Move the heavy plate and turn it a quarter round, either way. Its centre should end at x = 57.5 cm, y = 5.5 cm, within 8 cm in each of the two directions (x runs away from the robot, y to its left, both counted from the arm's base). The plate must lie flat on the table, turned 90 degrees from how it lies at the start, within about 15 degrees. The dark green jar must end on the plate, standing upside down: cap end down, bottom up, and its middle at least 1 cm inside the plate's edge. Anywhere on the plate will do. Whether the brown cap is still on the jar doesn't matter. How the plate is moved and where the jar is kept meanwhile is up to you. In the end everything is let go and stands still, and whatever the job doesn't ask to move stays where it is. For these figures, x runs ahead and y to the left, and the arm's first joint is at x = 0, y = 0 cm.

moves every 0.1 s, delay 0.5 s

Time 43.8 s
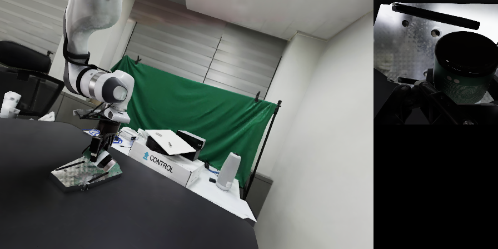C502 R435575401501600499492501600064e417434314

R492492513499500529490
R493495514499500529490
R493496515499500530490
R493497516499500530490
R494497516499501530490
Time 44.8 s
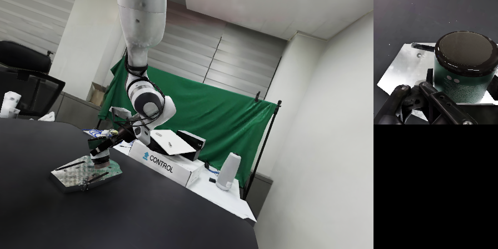C502 R432568399439579493491503600064e442443313

R498502516501501519490
R498500515502501514490
R498499513502501509490
R498501511502501506490
R498500510502501504490
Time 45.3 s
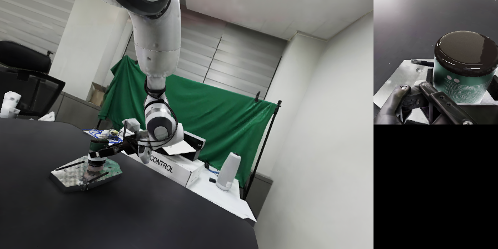C502 R430570399417555491491503600064e453459315

R498500509501501503490
R498500508501501503490
R498500508501501503490
R498500508501501503490
R498500508501501503490
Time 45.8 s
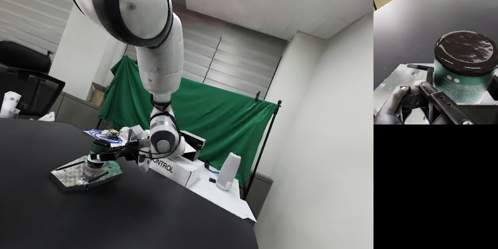C502 R430571401411545491491502600064e457469317

R498500508501501503490
R498500508501502502490
R498500507
R497500506
R497500504
R497500504
